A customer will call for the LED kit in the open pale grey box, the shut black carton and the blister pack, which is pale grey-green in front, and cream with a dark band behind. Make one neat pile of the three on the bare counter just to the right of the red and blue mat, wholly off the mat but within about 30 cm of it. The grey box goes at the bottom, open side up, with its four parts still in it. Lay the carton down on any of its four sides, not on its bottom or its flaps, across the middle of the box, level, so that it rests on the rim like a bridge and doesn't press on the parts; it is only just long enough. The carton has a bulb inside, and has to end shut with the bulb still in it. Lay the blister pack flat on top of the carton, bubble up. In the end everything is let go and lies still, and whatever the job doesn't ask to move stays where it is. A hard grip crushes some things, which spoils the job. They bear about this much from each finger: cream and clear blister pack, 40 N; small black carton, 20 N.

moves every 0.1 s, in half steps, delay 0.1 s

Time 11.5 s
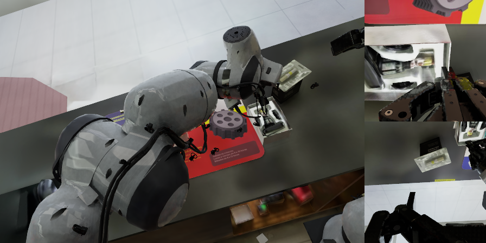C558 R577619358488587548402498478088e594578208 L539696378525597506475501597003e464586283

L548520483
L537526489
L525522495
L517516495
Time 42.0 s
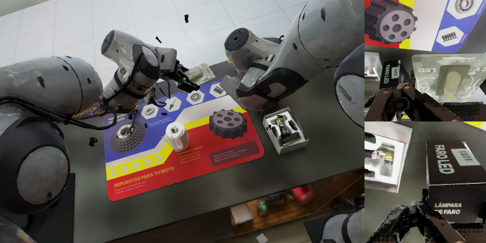C558 R544696389532593518445503584057e561559296 L481675395552582523460500592082e426568279

R502450500
R502450500
R500470500
R500490500
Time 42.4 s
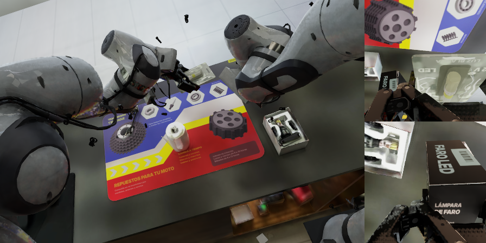C558 R544686389532593518445503584057e566556292 L481675395552582523460500592082e426568279

hold
hold
hold
hold
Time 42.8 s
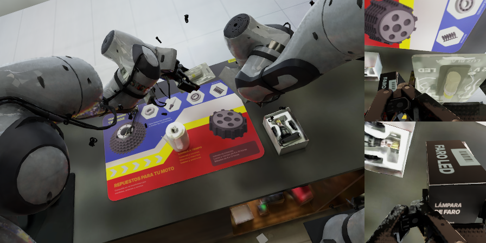C558 R544686389533593518445503584057e567556292 L481675395552582523460500592082e426568279

hold
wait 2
R509496475502508500500
R516492450502516500500
R521490431500520500500
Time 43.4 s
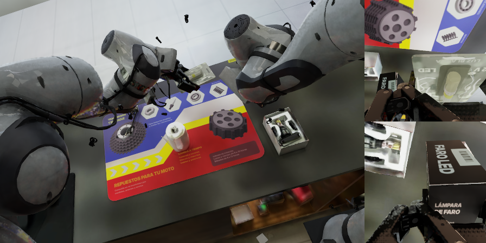C558 R545686386533593518449502586057e569555290 L481675395552582523460500592082e426568279

R521488435500520500500
R520496437500520500500
R518500436500518500500
R511500461500510500500
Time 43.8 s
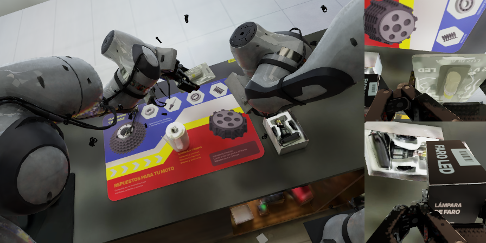C558 R549684372535593512463502593057e577552284 L481675395552582523460500592082e426568279

R510502469500508500500
R510506467500512498500
R512506459500510500500
R506500477
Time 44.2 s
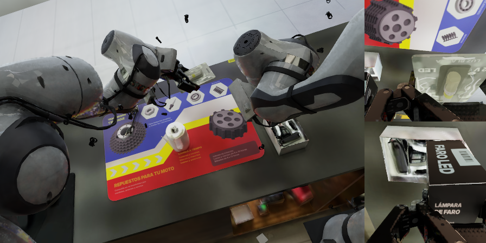C558 R551685364536593510470502595057e582552281 L481675395552582523460500592082e426568279

R510500481500506500500
R508504481500506498500
R504504480500504500500
R505500485500504500500
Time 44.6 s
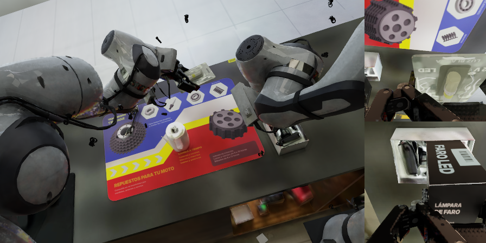C558 R552686360537593509474501596057e584551279 L481675395552582523460500592082e426568279

R507500487
R505502487500504500500
R505502485
R504500489500504500500
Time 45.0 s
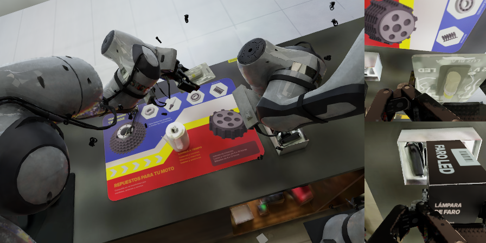C558 R553686357537593508476501597057e586551278 L481675395552582523460500592082e426568279

R503500494
hold
hold
hold
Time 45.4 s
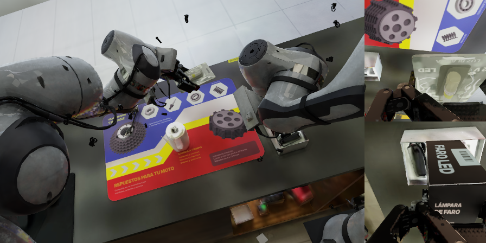C558 R554686356537593507478501597057e586551278 L481675395552582523460500592082e426568279

R500508500
R500514500
R498518502
R498516502
R500512500
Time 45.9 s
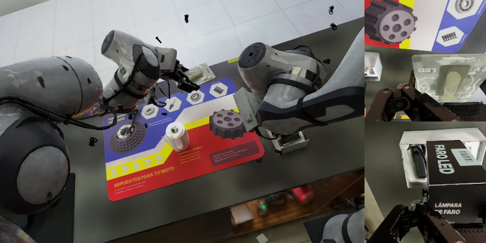C558 R554689357537593507478501597057e584551279 L481675395552582523460500592082e426568279

R500512500
R500512500
R500508500500500502519
R500504500500500502519
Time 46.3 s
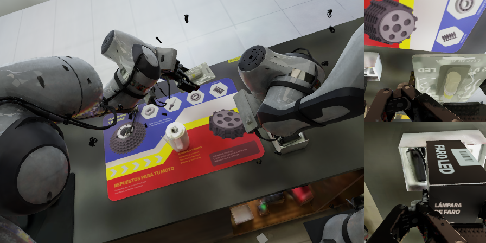C558 R554691357537593507478501597059e583552280 L481675395552582523460500592082e426568279

R500500500500500502516
R500500498500500500507
hold
hold
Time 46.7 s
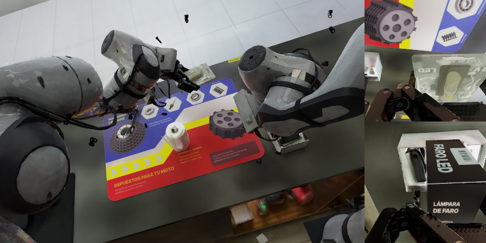C558 R554691356537593507478501598076e583551280 L481675395552582523460500592082e426568279

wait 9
R496476499500500500512
R492450499500500500512
R494432501500500500510
R498436500
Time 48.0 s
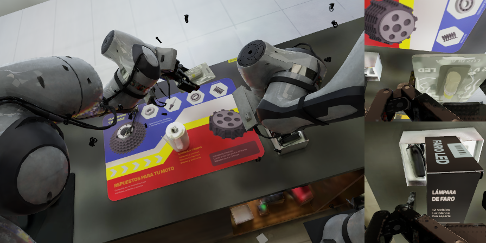C558 R553682357537593508478500598088e588551276 L481675395552582523460500592082e426568279

R520456510 L525500486500502500500
R539470518 L552500475500504500500
R556484527 L566500466500504500500
R556490527 L559498468500504500500
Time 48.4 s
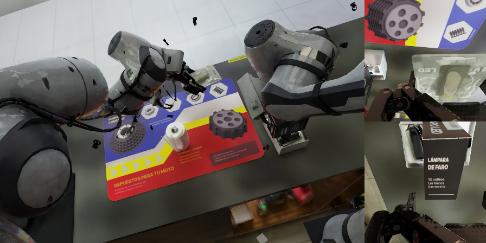C558 R560675360537593507478501598088e594551272 L491675391553582522462500593082e428567279

R554492527 L553500469
R554490529 L557498470500504500500
R556490529 L559500467500506500500
R556490529 L557498468
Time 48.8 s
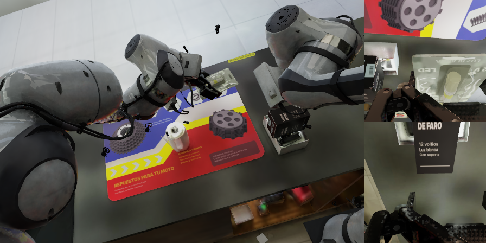C558 R570673365537593507478501598088e596552270 L501676385554582520465500594082e431567277

R554492529 L555498470500504500500
R554490529 L557498468
R556490529 L557498468500504500500
R556492529 L555500470500504502500
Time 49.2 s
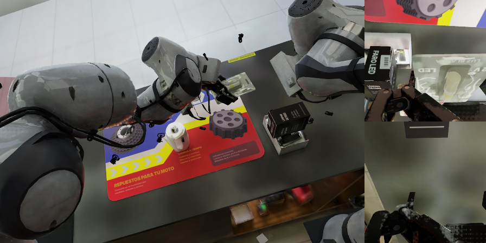C558 R582671371537593507478501598088e598552269 L514675379555582518469500595082e435566276

R554492529 L557500470500504502500
R553492531 L559500470500504500500
R555492531 L559502470500506500500
R557492531 L556502472
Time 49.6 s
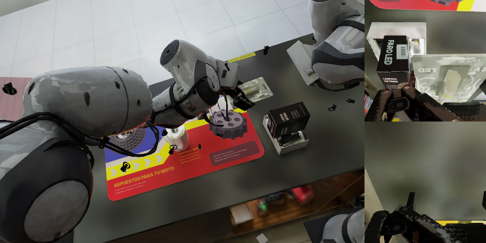C558 R594669376537593507478501598088e599552269 L526675372556582516472500596082e438567275

R556492529 L558500472500504500500
R555492531 L560500473500504500500
R531496518 L558504472500504500500
R509502508 L558506474500504502500
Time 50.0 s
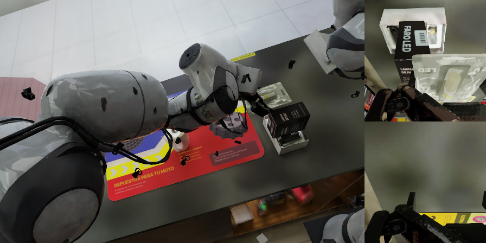C558 R607666382537593507478501598088e598552271 L540676364556582513476500597082e443568276

R492504500 L533506486
L526510491
L524514490
L536514482
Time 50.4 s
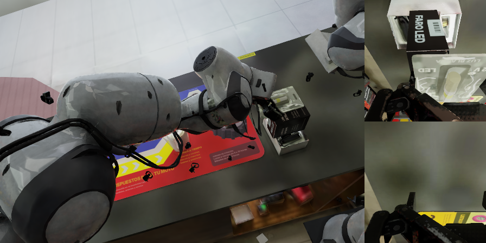C558 R606667382537593507478501598088e598552272 L547677361556582512477501597082e446569276

L524508490
L511508498
L511510498
L518510493
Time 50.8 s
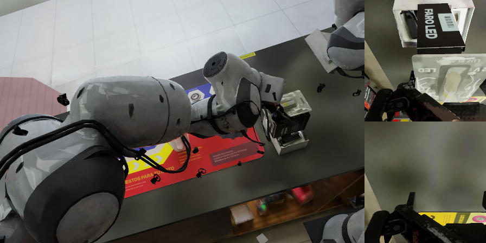C558 R606667382537593507478501598088e597552272 L551680359556582513477501597082e448571277

L515508495
L509506498
L509506498
L511508496
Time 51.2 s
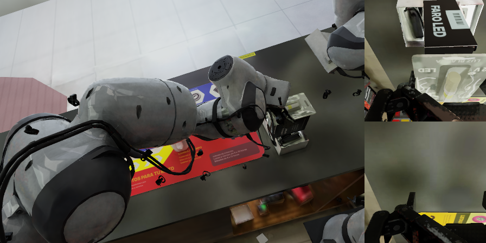C558 R606667382537593507478501598088e597552272 L554681357556582513477501597082e450572278

L511506498
L504502501
hold
hold
